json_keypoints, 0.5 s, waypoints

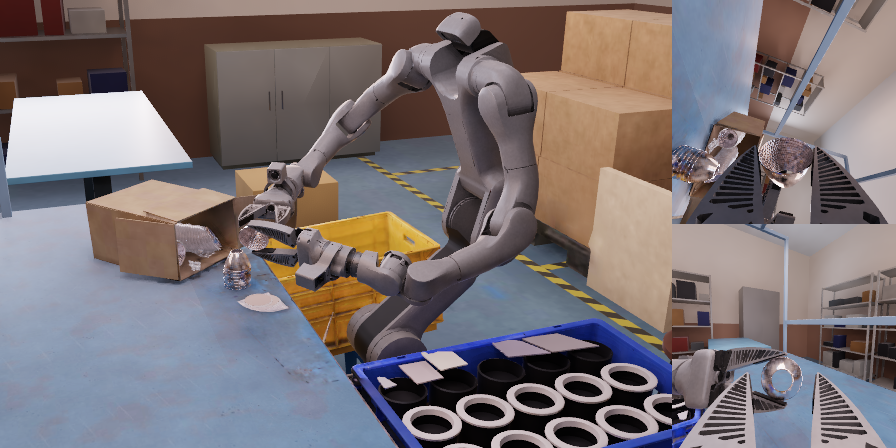R 543 50 224, 50 86 -1, 86 -50 1, 82. L 564 102 207, 71 -69 9, 16 29 94, 71. Camera 968 1747 857, -32 -88 -34, -94 34 0
{"right": {"points": [482.5, -54.1, 224.9, 498.6, 75.3, 223.2, 587.0, 23.9, 223.9]}, "left": {"points": [478.5, 185.1, 195.7, 571.6, 115.1, 249.8, 556.6, 88.3, 163.8]}}

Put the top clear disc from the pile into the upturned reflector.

{"right": {"points": [469.5, -76.4, 226.5, 484.8, 50.4, 198.4, 573.8, -3.0, 197.5]}, "left": {"points": [494.2, 199.1, 181.0, 575.9, 111.7, 225.1, 578.5, 113.2, 139.0]}}
